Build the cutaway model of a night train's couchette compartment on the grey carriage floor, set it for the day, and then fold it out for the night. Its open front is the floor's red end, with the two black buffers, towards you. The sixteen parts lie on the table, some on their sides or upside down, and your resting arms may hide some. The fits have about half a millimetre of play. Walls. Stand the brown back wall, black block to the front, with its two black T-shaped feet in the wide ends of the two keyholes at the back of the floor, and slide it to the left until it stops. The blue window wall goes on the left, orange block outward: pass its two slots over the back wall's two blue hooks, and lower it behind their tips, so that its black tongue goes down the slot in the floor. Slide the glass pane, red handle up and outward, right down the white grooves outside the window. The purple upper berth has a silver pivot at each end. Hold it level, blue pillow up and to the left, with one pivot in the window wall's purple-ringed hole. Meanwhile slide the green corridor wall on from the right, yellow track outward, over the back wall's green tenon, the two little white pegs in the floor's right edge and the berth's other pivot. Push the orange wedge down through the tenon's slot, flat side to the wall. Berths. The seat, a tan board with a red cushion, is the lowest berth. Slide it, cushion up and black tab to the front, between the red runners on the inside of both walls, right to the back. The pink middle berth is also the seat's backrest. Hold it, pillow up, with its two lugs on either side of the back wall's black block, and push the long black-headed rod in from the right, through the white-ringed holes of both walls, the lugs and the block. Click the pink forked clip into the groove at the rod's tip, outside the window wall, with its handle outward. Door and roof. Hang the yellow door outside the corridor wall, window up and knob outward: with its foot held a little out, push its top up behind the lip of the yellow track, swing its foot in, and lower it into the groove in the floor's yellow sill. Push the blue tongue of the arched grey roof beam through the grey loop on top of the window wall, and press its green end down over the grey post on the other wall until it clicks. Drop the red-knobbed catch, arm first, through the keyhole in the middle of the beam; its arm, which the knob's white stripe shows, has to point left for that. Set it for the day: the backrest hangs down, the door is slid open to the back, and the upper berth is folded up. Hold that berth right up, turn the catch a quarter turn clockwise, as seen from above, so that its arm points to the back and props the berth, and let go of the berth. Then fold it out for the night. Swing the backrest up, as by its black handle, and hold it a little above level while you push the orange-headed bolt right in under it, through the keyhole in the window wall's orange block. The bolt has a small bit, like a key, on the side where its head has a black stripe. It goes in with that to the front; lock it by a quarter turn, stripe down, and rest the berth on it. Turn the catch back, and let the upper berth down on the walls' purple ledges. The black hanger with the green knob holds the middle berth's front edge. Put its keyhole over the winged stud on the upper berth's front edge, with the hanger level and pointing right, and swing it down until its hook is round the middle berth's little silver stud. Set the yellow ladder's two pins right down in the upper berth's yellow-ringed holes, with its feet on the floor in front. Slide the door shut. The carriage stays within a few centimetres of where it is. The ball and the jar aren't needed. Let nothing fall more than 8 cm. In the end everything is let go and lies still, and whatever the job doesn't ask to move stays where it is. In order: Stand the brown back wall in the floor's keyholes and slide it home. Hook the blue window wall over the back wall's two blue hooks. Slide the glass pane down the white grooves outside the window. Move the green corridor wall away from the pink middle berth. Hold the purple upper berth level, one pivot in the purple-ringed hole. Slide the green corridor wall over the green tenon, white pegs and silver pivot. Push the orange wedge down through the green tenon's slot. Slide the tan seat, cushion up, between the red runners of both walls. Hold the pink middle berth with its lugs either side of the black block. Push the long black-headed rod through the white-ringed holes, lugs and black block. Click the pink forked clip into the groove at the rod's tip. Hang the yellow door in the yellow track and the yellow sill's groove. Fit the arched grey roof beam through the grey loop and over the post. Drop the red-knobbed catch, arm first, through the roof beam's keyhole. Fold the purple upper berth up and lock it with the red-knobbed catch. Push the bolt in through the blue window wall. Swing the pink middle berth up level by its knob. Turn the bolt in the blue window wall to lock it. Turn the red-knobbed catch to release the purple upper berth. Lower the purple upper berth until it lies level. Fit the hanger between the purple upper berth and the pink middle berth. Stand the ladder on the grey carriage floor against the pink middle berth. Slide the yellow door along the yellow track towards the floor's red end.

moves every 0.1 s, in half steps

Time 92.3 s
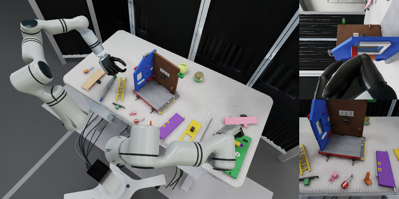C556 R607734344532593480554500584020e557647298 L466693432600501502499600499024e378624418

R500500498500500500485
R500500500500500500485
R500500500500500500485
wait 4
R500492498
R498484496
R495474491500494498490
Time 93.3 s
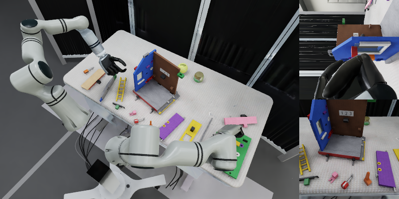C556 R606733343532593480553500585020e557645297 L466693432600501502499600499024e378624418

R491470489500488498490
R482478482500478498490
R476484479500470498490
R472494475500464500490
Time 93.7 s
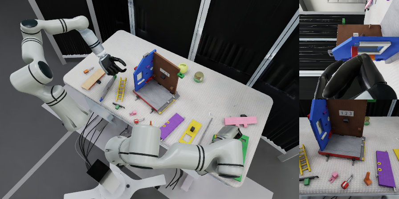C556 R602729340535593486538500593020e558640291 L466693432600501502499600499024e378624418

R472494479500460500490
R470498475498460498490
R470498477498460496490
R470496477498460498490
